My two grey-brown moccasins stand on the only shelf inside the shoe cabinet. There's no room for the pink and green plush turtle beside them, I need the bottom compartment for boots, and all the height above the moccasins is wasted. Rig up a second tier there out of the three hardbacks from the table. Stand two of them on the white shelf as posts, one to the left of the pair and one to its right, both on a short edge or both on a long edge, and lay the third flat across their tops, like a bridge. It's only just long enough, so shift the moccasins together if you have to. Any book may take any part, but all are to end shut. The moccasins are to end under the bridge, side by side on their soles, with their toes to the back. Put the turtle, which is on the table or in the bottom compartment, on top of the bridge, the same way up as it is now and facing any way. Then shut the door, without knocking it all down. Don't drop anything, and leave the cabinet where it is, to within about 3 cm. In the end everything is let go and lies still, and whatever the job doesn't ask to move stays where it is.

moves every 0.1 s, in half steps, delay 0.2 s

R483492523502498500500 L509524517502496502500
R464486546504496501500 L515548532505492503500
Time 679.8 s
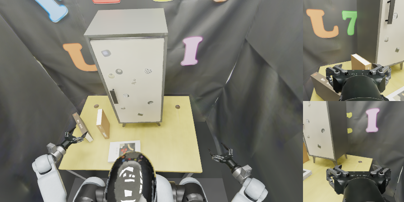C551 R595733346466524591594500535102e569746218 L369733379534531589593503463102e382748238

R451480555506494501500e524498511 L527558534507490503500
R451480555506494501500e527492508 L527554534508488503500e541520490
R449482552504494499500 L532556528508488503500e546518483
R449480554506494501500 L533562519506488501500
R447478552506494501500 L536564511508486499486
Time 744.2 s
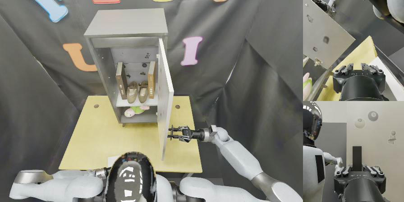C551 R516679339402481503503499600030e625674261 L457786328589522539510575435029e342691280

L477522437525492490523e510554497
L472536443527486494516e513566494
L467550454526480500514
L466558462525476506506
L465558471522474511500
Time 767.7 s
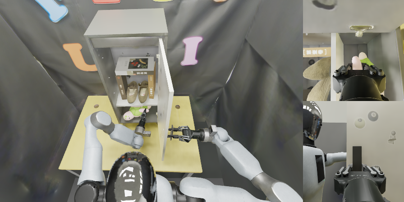C551 R516679339402481503503499600030e625674261 L480752434513510599496599490030e416668355

Le508496501
L504496497
L504498497
hold
hold
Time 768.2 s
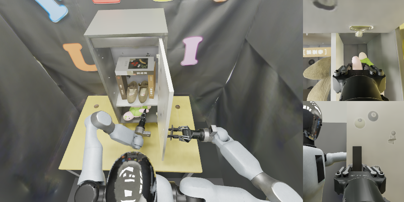C551 R516679339402481503503499600030e625674261 L480752434513510599496599490030e417667355

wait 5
L498498470
L497496440
L499500425498502500490
L500492427498514500490
L496482430496524501490
L488476433496526501490
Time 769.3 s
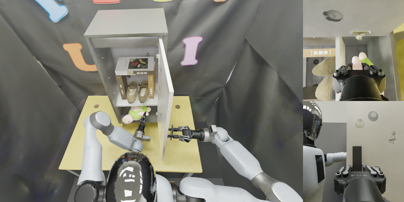C551 R516679339402481503503499600030e625674261 L480750422515509598496600492030e414666354

L490472433496528501490
L488472433496526503490
L489470435498524502490
L491472435496524501490e449454467
L489470437496522501490e442456462
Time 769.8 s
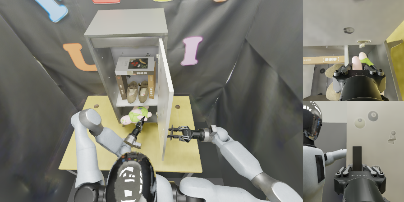C551 R516679339402481503503499600030e625674261 L479743408536510593493599492030e407654349

L487466437498520500490
L491466437498522500490
L488458433496524501490e449442441
L488450429496524501490e437438424
L485432427498524498490
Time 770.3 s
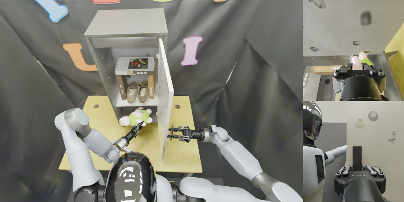C551 R516679339402481503503499600030e625674261 L478733389558512581491599492030e397638338

L489420425498526498490
L486406443500522500490e476398364
L484398462500518500490e477408344
L488386484504512497490
L489384495506508499490
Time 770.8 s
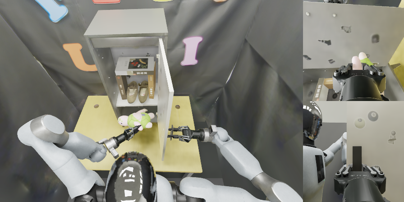C551 R516679339402481503503499600030e625674261 L477713372575513565490599492030e388616310

L495384505504502501490e512452347
L498382514504496501490e509470351
L505378520508494499490
L506382525508494499490
L506386529506492501490
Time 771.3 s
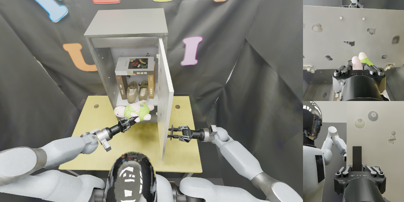C551 R516679339402481503503499600030e625674261 L475683372577511563491599494030e391602273

L507382533506492501490e510506418
L509382533506492501490e486518433
L509376535506490499490
L511390533506492499490
L509404533506492501490e480512485
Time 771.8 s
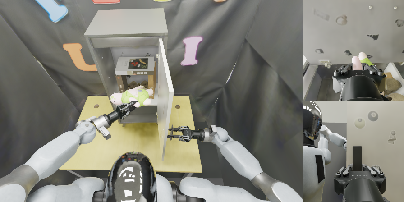C551 R516679339402481503503499600030e625674261 L477655380572509569491600495030e396601252

L505414538504490501490e465514499
L509406537506492497490
L505442523504496499490
L499478510
L499498504
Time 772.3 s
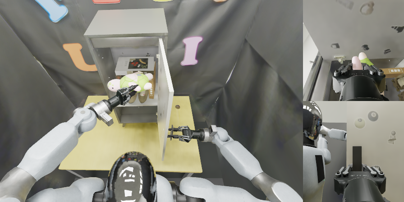C551 R516679339402481503503499600030e625674261 L479635387566508574492600497030e397602247

L499496504
L498496502
hold
hold
hold
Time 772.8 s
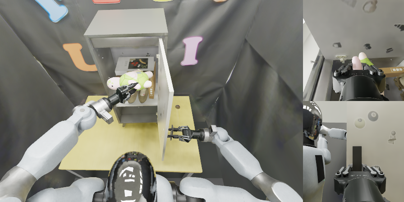C551 R516679339402481503503499600030e625674261 L479632389566507575491600498030e398602248

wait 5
L506484525500494500490
L509470551500490500490
L513468565502488500490e509486549
L510474569500486500490e498490555
L514478567498488500490
L514480569500486500490
L510484571500484500490e511492559
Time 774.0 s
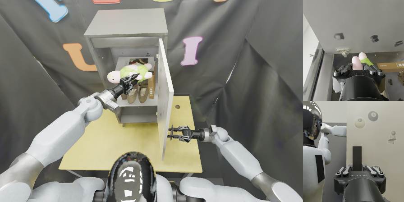C551 R516679339402481503503499600030e625674261 L480626403558508581492600496030e401599257

L510488569500484500490e497498563
L512486569500486498490
L516490568500486500490
L514492571500484502490e514500567
L508494572500486500490e498508573
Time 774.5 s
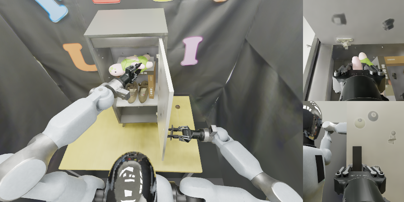C551 R516679339402481503503499600030e625674261 L482623421546508589493600494030e406597272

L504494572498488498490
L500494573498486500490
L501494566500488500490e501514566
L496500557500490500490e483520565
L494504543500494498490
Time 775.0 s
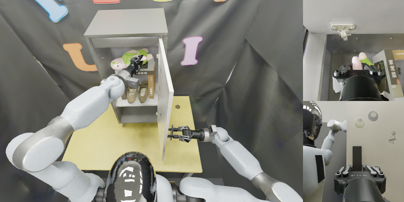C551 R516679339402481503503499600030e625674261 L483623439534510594493599492030e411597287

L501512522
L501522510
L501528506500498500490e475516526
L499528504e469518527
L504520499
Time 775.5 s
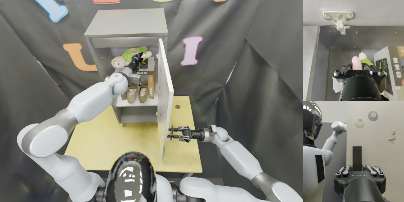C551 R516679339402481503503499600030e625674261 L482625446530509595494600492030e409600296

L506516497
L504518499
L502516500e482512515
L500516500e478514515
L502518500
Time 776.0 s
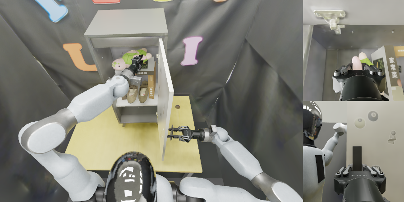C551 R516679339402481503503499600030e625674261 L482628447529509595495600492030e406602299

L504516497
L504510497
L502504500
hold
hold
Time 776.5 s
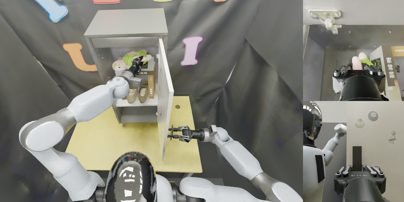C551 R516679339402481503503499600030e625674261 L482631447529509595495600492030e403604301

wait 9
L500502498500500500531
L500502498500500500531
L500502500498500500527
L500500500498500500509
hold
hold
hold
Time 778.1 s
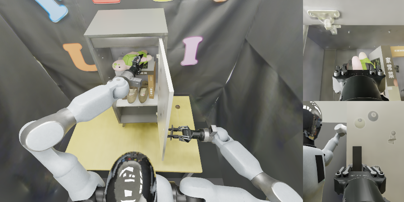C551 R516679339402481503503499600030e625674261 L482631447529510595494599492059e403604301

hold
L490498473
L478496445
L472498431
L467504436
L457504442498504502500e438514450
L454504448e435520453
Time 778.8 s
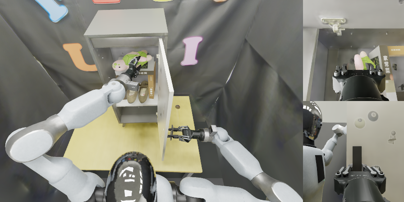C551 R516679339402481503503499600030e625674261 L478629436529509595495600492059e396603293

L447502457496506501500
L442502462496508501500
L429498472498506500500
L437502469498508500500
L437498467498508500500
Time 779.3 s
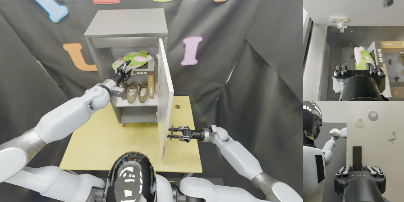C551 R516679339402481503503499600030e625674261 L464627425534511593493599491059e381608280

L437500467496508501500
L437500467498506500500e438554464
L437500467498506498500e437562467
L442502464498508498500
L438498464500508500500
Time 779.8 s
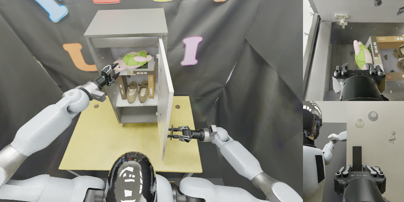C551 R516679339402481503503499600030e625674261 L448626416541512591492599490059e366620269

L438500464500508500500
L437500467500506498500
L437500467500506498500
L436500465500506498500
L437498467502506498500e458588490
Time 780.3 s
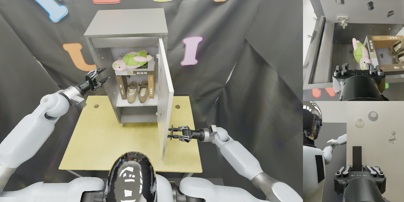C551 R516679339402481503503499600030e625674261 L434626408547513587491599490059e355634261

L437500467502506498500e459596498
L439502466502508498500
L463498481
L467498484
L467504479502504500500
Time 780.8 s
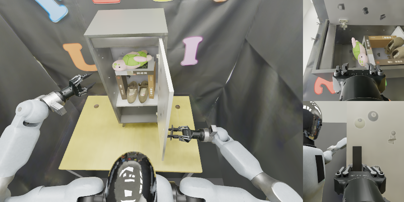C551 R516679339402481503503499600030e625674261 L418627398553512584491599491059e345656258

L465502481
L477504491
L482502490500502500500e498518498
L482506490e497518496
L481502493502502498500
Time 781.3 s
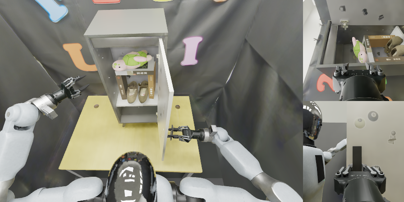C551 R516679339402481503503499600030e625674261 L411627394555511583492599493059e344664256

L485502492
L485504494
L485502494
L485502494500502500500
L487502494
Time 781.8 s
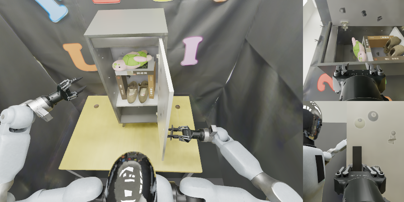C551 R516679339402481503503499600030e625674261 L407627391556510582492599494059e343667254

L492502497
hold
hold
hold
hold
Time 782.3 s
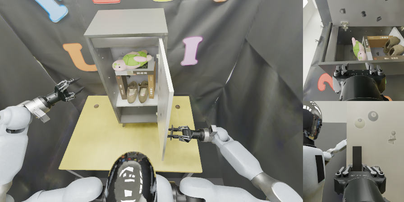C551 R516679339402481503503499600030e625674261 L406627390557510582492599494059e344666252

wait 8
R472500500498506500490
R441500498498512500490
R429500498500514500490
R430500502500514500490
R428502506498514500490
R430500508498512500490
R431500512498512500490
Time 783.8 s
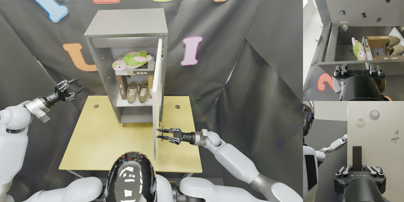C551 R501679338403481512513499599030e625675261 L406627390557510582492599494059e344666252

R432500516500514500490
R432500518500514500490
R434500522500514500490
R435500526500512500490
R435500526498512502490e472614573
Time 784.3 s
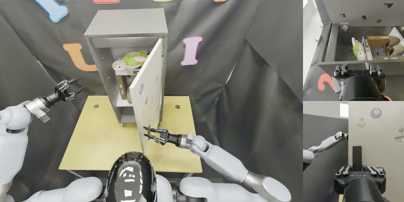C551 R482679341405481524524499597030e625689271 L406627390557510582492599494059e344666252

R436500531498512502490e459616577
R438500535498512500490
R439500537500514500490
R439500541500514500490
R442500545500514500490
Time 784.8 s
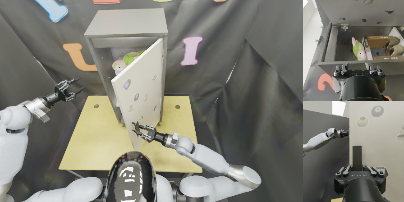C551 R465679348408481535535499594030e616714290 L406627390557510582492599494059e344666252

R442500547500512502490e421570572
R447500550500518502490e415568567
R449500556498524500490
R449502556498526500490
R452502559500526500490
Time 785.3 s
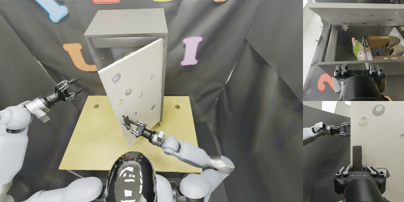C551 R450679360414481548549499587029e597731309 L406627390557510582492599494059e344666252

R456502561500526500490
R459502563500524500490
R461502566500526500490
R464502570500526500490
R465502568500526498490e424492545
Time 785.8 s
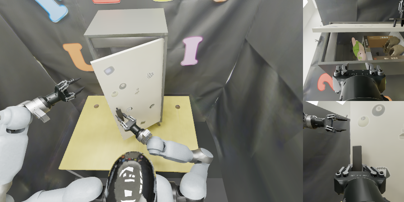C551 R438679375428481566568500574029e574739323 L406627390557510582492599494059e344666252

R470502571500526498490e432480546
R472502573500526500490
R476502572500526500490
R479504568500524500490e445472536
R483504565500522500490e457462539
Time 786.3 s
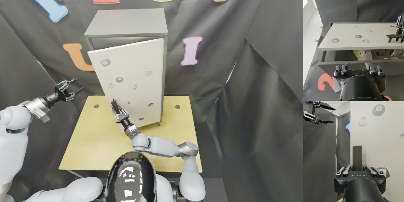C551 R430679392445481581583499556029e555738333 L406627390557510582492599494059e344666252

R488502556500520498490
R491504550500516498490
R494504543500514498490e475470524
R496504539498514500490e482462527
R496502539500514500490
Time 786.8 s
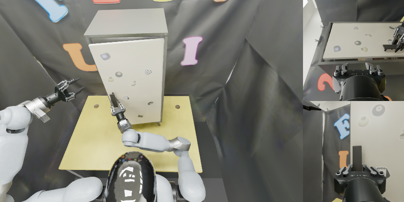C551 R427679407460481590592499540029e543732340 L406627390557510582492599494059e344666252

R495502537500512498490
R497504523500506498530
R499504508500502500530e499490506
R500502502500500500526e503492506
R505498507500502500509
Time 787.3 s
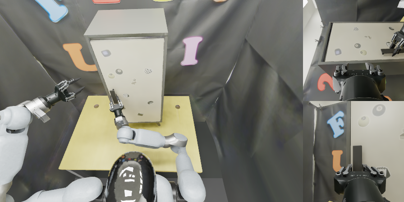C551 R426679414469481593595499532032e538727343 L406627390557510582492599494059e344666252

R507498509
R507498509
R507498509
R522498483
R536500458
R518498459
R508494456500492500500e522498501
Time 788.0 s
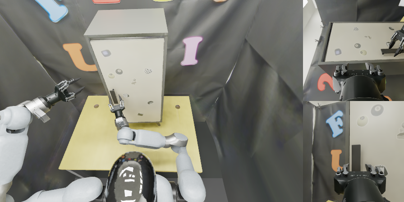C551 R429680412471482594595499530057e540727343 L406627390557510582492599494059e344666252

R514496458e524496501
R514490456
R501494467
R502496473
R504498475
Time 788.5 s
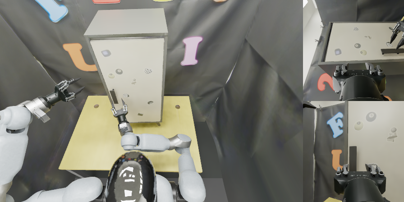C551 R433680404469482593595499531058e545728342 L406627390557510582492599494059e344666252

R502496473
R501496478
R501496480
R501498482
R499496482
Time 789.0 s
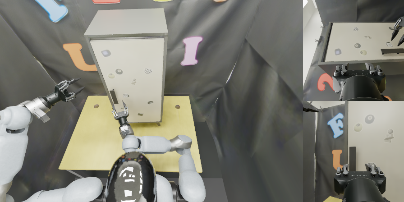C551 R435681400469482593595499531058e546729342 L406627390557510582492599494059e344666252

R499494482
R499494482
R498496486
R497496490
R495496493
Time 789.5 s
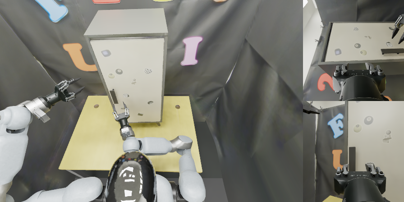C551 R437681397469482593595499531058e547730341 L406627390557510582492599494059e344666252

R495496493
R495496493
R495496495
R497498496
hold
hold
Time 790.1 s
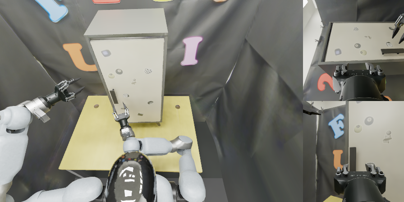C551 R437681396468482593595499532058e547730341 L406627390557510582492599494059e344666252

hold
hold
hold
hold
hold
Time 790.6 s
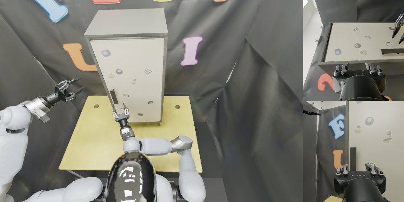C551 R436680396468482593595499533058e547730341 L406628390557510582492599494059e344666252

hold
hold
hold
hold
hold
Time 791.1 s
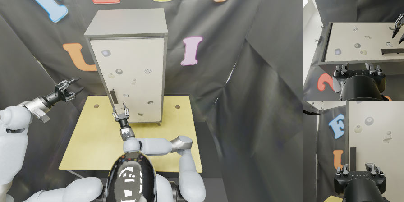C551 R436680396468482593595499533058e547730341 L406627390557510582492599494059e344666252

done
